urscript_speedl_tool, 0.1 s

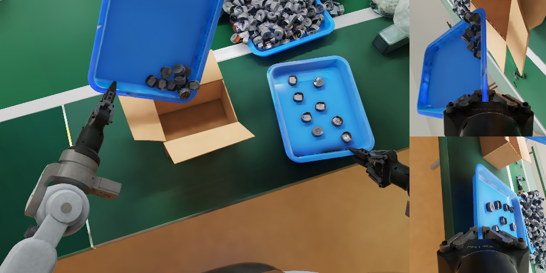R 361 945 334, -54 58 61, -10 -77 63, 9. L -200 784 429, 22 17 96, -50 87 -4, 11. Camera 993, 0 93 37, 100 0 0

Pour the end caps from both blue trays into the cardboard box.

speedl(in_tool([0.000, 0.000, 0.000, 0.00, 0.00, 0.00]), a=5) # right
rq_move(255) # right
speedl(in_tool([0.031, -0.124, 0.043, 0.51, 0.08, 0.85]), a=5) # left
rq_move(255) # left
